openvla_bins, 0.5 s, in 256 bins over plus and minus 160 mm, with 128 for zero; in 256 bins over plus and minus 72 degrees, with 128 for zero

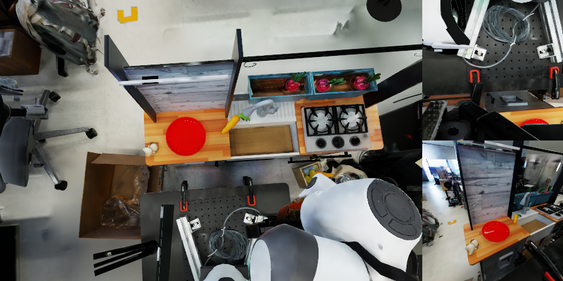R 139 210 580, -21 39 90, -97 5 -24, 87. Camera 1118, 0 -14 -99

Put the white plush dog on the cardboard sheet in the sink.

57 94 203 132 137 152 255
